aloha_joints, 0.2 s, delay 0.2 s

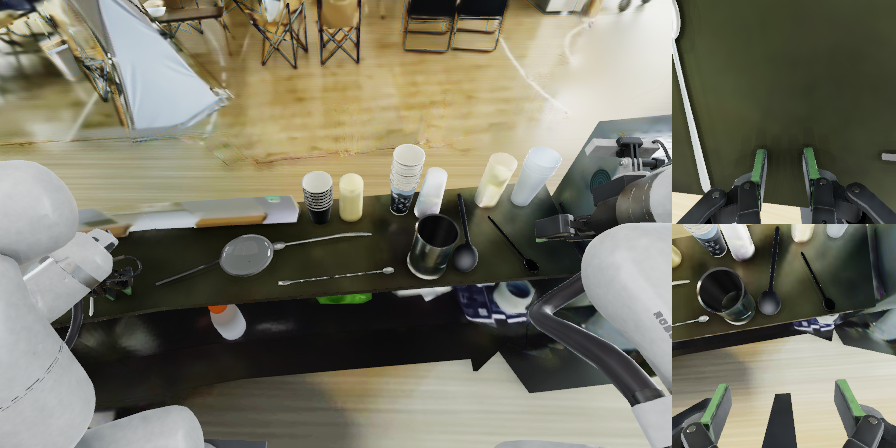R joints -4 -62 -8 -161 -4 126 -5, 346 -365 392, 46 -1 -89, -1 -100 0, 91. L joints 20 23 15 -137 -25 165 36, 408 622 17, 9 5 -99, 38 -92 -1, 37. Camera -5 -6 868, 61 4 -79, 4 -100 -2
[0.349, 0.404, 0.257, -2.394, -0.430, 2.871, 0.636, 0.40, -0.066, -1.089, -0.133, -2.806, -0.061, 2.193, -0.079, 1.00]

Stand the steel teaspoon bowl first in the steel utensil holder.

[0.406, 0.356, 0.328, -2.344, -0.380, 2.758, 0.678, 0.39, -0.066, -1.089, -0.133, -2.806, -0.061, 2.193, -0.079, 1.00]
